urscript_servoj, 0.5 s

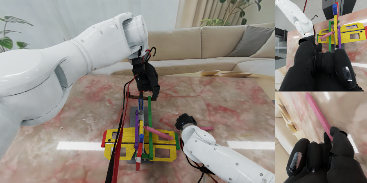R joints -69 -49 33 -85 -94 10 29, 472 -275 6, 2 -29 -96, -100 -4 -1, 11, tips 7 -146 184, 14 -154 178, -26 -133 97, -14 -131 88, 7 -125 77. L joints 2 -94 2 -34 -24 32 -73, 459 -82 277, -84 -38 -39, 37 13 -92, 24, tips -41 134 191, -34 151 184, -41 124 94, -31 126 85, -12 122 85. Camera 96 -12 689, 68 -1 -73, 0 -100 1
servoj([-1.2040, -0.8505, 0.5844, -1.4829, -1.6387, 0.1830, 0.5117]) # right
rq_move(225) # right
set_thumb([0.007, -0.146, 0.184]) # right
set_index([0.014, -0.154, 0.178]) # right
set_middle([-0.026, -0.133, 0.097]) # right
set_ring([-0.014, -0.131, 0.088]) # right
set_little([0.007, -0.125, 0.077]) # right
servoj([0.0397, -1.6472, 0.0327, -0.5854, -0.4215, 0.5509, -1.2763]) # left
rq_move(189) # left
set_thumb([-0.041, 0.134, 0.191]) # left
set_index([-0.034, 0.151, 0.184]) # left
set_middle([-0.041, 0.124, 0.094]) # left
set_ring([-0.031, 0.126, 0.085]) # left
set_little([-0.012, 0.122, 0.085]) # left

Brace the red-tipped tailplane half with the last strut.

servoj([-1.1973, -0.7920, 0.6026, -1.5979, -1.6159, 0.1508, 0.5852]) # right
rq_move(255) # right
rq_move(181) # left
set_index([-0.033, 0.150, 0.184]) # left
set_little([-0.012, 0.123, 0.085]) # left
